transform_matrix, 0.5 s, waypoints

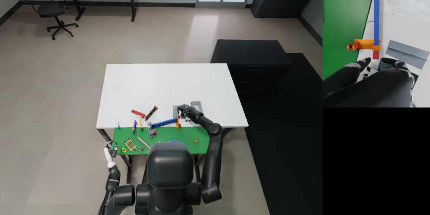R 598 -148 109, -6 11 -99, 96 27 -3, 22, tips 2 92 166, 2 134 185, -10 96 122, -27 101 119, -48 106 117. L 360 341 168, 82 -53 21, 42 82 40, 14, tips -4 106 162, -3 142 170, 7 110 114, 24 113 115, 42 111 114. Camera -88 40 1249, 56 -3 -83, -4 -100 1
right matrix: -0.261 0.964 -0.055 0.598 0.958 0.265 0.107 -0.148 0.118 -0.025 -0.993 0.109; gripper: 0.022; thumb: 0.002 0.092 0.166; index: 0.002 0.134 0.185; middle: -0.010 0.096 0.122; ring: -0.027 0.101 0.119; little: -0.048 0.106 0.117
left matrix: 0.377 0.421 0.825 0.360 0.240 0.816 -0.526 0.341 -0.894 0.397 0.207 0.168; gripper: 0.014; thumb: -0.004 0.106 0.162; index: -0.003 0.142 0.170; middle: 0.007 0.110 0.114; ring: 0.024 0.113 0.115; little: 0.042 0.111 0.114

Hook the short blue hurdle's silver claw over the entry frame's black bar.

right matrix: -0.660 0.688 -0.301 0.523 0.666 0.722 0.189 -0.138 0.347 -0.075 -0.935 0.120; gripper: 0.027; index: 0.002 0.133 0.185
left gripper: 0.020; thumb: -0.004 0.107 0.162
